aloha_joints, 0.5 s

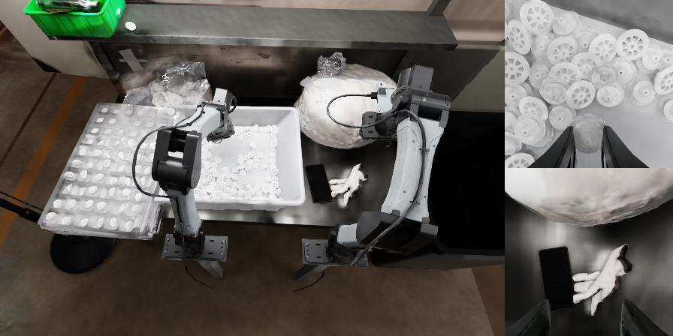R joints -14 78 98 -85 -6 -12, 275 -280 306, 44 0 -90, -1 -100 -1, 46. L joints -10 106 74 -39 -9 -28, 410 180 74, 35 9 -93, 33 -95 3, 20. Camera -178 38 901, 48 1 -88, 4 -100 0
[-0.180, 1.850, 1.299, -0.682, -0.155, -0.496, 0.20, -0.238, 1.363, 1.716, -1.478, -0.110, -0.211, 0.47]

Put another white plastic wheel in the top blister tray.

[0.045, 1.762, 1.398, -0.825, -0.036, -0.173, 0.16, -0.238, 1.363, 1.716, -1.478, -0.110, -0.211, 0.47]
